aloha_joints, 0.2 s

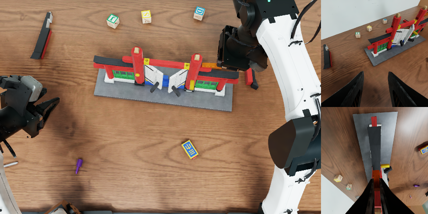R joints 12 118 119 -85 -13 109, 401 -128 193, 5 22 -97, -99 11 -3, 11. L joints 36 70 52 -46 56 59, 288 293 220, 70 -51 -50, -59 -81 0, 41. Camera 31 37 885, 33 -1 -94, 1 -100 1
[0.625, 1.228, 0.913, -0.799, 0.984, 1.023, 0.44, 0.217, 2.068, 2.085, -1.477, -0.220, 1.895, 0.11]

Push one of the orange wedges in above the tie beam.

[0.625, 1.228, 0.913, -0.799, 0.984, 1.023, 0.44, 0.238, 2.095, 2.093, -1.479, -0.214, 1.914, 0.00]
